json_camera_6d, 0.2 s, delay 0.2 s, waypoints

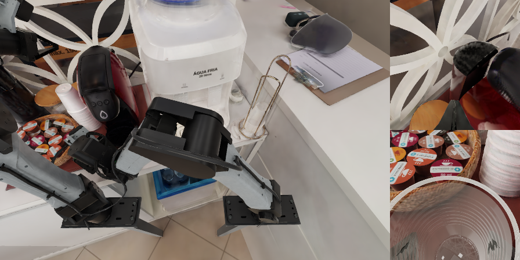R -355 63 592, -73 -17 66, 57 -69 45, 60. L -407 -240 503, 39 -33 86, 89 36 -26, 0. Camera 571, 0 -55 -83
{"right": {"position": [-0.355, 0.063, 0.592], "rotation": [-0.379, -0.704, -0.601, 0.567, -0.690, 0.451], "gripper": 0.060}, "left": {"position": [-0.407, -0.240, 0.503], "rotation": [0.227, -0.874, -0.431, 0.894, 0.362, -0.263], "gripper": 0.000}}

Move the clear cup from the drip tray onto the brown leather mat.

{"right": {"position": [-0.360, 0.063, 0.594], "rotation": [-0.382, -0.702, -0.601, 0.567, -0.692, 0.448], "gripper": 0.059}, "left": {"position": [-0.407, -0.240, 0.503], "rotation": [0.232, -0.872, -0.432, 0.892, 0.368, -0.264], "gripper": 0.000}}
